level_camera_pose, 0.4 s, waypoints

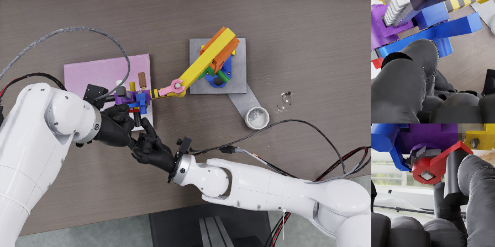R -128 979 81, -40 40 83, 82 56 13, 15, tips 15 -129 192, 16 -157 188, -2 -123 118, 10 -123 107, 23 -120 99. L -151 897 97, 7 78 62, 63 44 -64, 0, tips -3 139 185, -14 143 186, -27 122 117, -12 121 111, 6 120 104. Camera 1167, 0 100 8, 100 0 0
R468745270460540583582556513015t500500500i500500500m500500500r500500500l500500500 L462724274507578562563544436000t500500500i500500500m500500500r500500500l500500500

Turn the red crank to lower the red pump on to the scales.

R468745270460539583581557512000i500499500 L465723273502580561569543442000
